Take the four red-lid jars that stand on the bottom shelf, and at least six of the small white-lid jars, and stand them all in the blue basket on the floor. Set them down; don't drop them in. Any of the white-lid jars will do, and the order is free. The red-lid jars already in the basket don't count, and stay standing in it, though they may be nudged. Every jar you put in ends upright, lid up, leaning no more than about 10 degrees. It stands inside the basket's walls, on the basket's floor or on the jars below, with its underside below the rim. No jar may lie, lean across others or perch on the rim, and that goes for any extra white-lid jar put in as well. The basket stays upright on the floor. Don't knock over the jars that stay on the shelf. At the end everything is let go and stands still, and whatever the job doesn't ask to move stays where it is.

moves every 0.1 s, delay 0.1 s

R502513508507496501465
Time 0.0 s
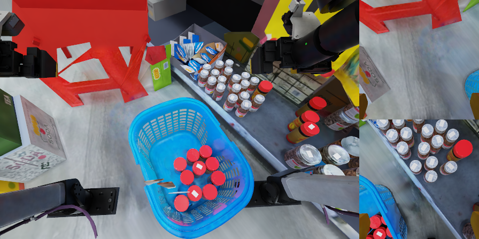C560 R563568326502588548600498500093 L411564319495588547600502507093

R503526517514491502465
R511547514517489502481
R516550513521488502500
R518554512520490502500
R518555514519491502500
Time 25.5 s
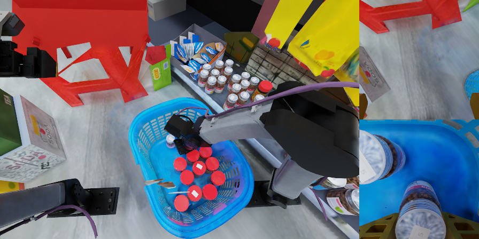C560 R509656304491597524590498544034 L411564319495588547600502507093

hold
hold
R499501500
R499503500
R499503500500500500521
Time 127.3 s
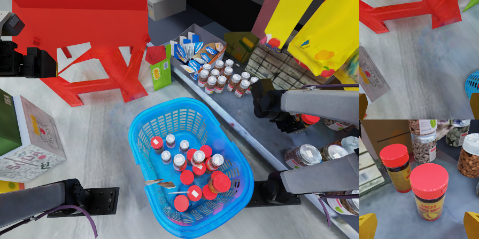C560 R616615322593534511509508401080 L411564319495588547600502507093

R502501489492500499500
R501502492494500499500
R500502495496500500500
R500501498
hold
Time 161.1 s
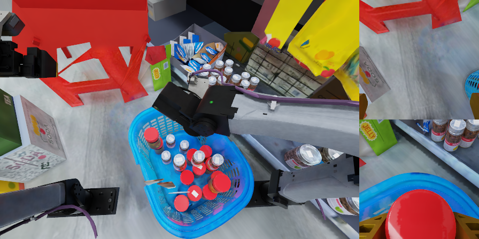C560 R513610322507567574599503489051 L411564319495588547600502507093

R485564500497492501490
R487556501497494501490
R489552502497495501490
R492553501497496500490
R495556499497496499490
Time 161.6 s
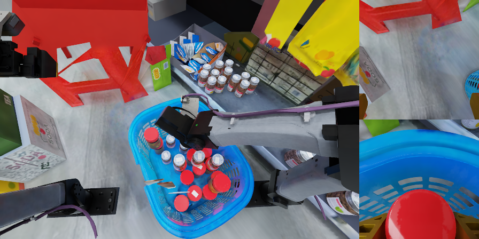C560 R508628324502567574600503494051 L411564319495588547600502507093

R498557498496496499490
R501554497496497498490
R503550496495497498490
R507544495495498497490
R510541493494498496490
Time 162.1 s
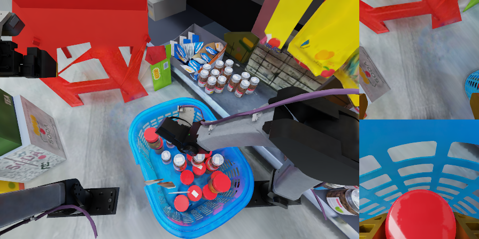C560 R507642324502567574600502495051 L411564319495588547600502507093

R511533492495498496490
R510527493495498496490
R510523493495498497490
R510522493495498496490
R510522493495498496490
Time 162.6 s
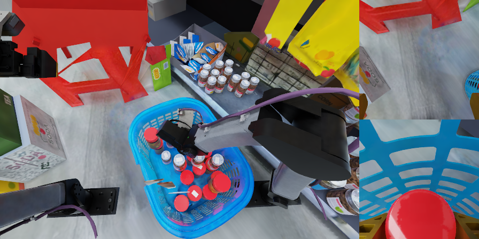C560 R507645324502568574600502495051 L411564319495588547600502507093

R510521493495498496490
R509519494495499497490
R507512495496499498490
R502505498
hold
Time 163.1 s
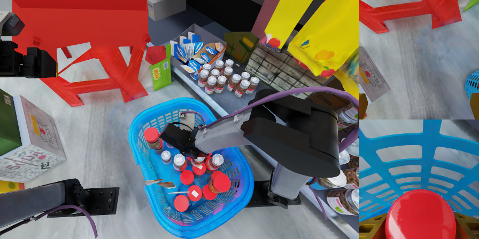C560 R510651322504571571600498497051 L411564319495588547600502507093

hold
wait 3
R500501500
R500503500
R500503500501500500518
R501503500501500499518
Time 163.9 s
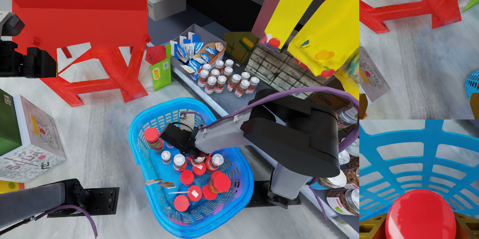C560 R509651322503571570600499497052 L411564319495588547600502507093

R503504499500500498516
R508506496498500495500
R511493495498501494500
R512480494497501493500
R511471493497501493500
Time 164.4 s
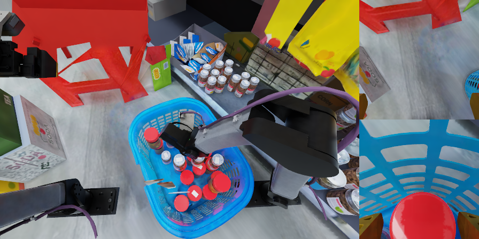C560 R510651322504571570600497497068 L411564319495588547600502507093

R505461494499501496500
R503453492499500496500
R506451489498499495500
R509440491498500494500
R508430493498500495500
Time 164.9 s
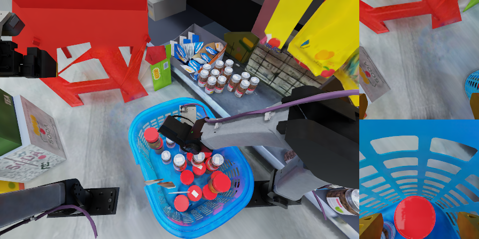C560 R511635322505572570600496497068 L411564319495588547600502507093

R506429497499500496500
R507434498499501497500
R508448499499501498500
R506457498500501499500
R507471497
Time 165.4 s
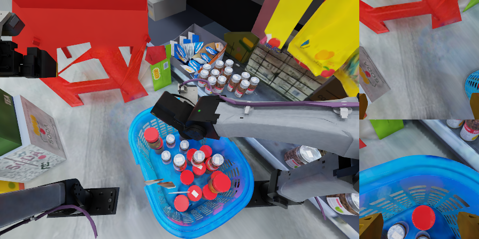C560 R508612323502570571600500497067 L411564319495588547600502507093

R508480496
R508487496
R508488496
R506488497
R506487497
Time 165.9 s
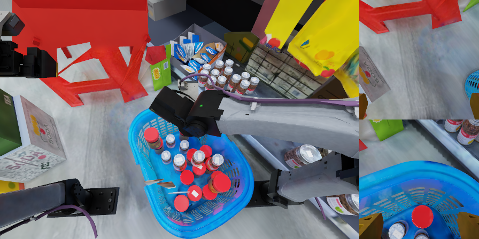C560 R508610323503571571600498497067 L411564319495588547600502507093

R504488498
R503491499
R502497499
hold
hold
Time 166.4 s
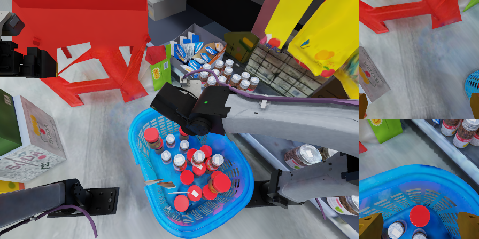C560 R510607323504570571600498497067 L411564319495588547600502507093

hold
hold
hold
hold
hold
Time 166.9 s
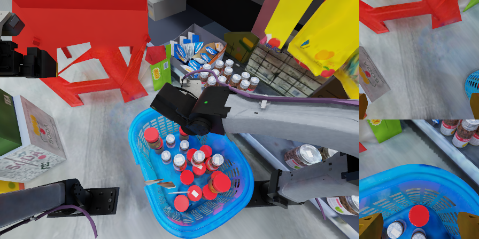C560 R510607323504570571600498497068 L411564319495588547600502507093

hold
hold
hold
hold
hold
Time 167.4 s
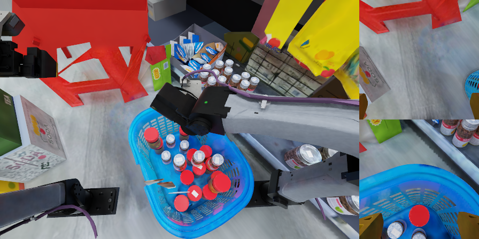C560 R510607323504570571600498496068 L411564319495588547600502507093

hold
hold
hold
hold
hold
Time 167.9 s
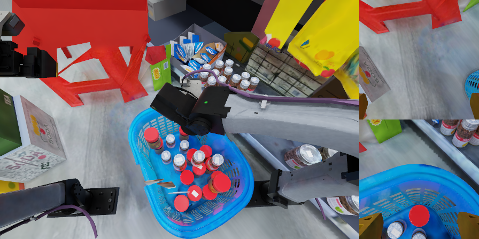C560 R510607323504570571600498496068 L411564319495588547600502507093

done
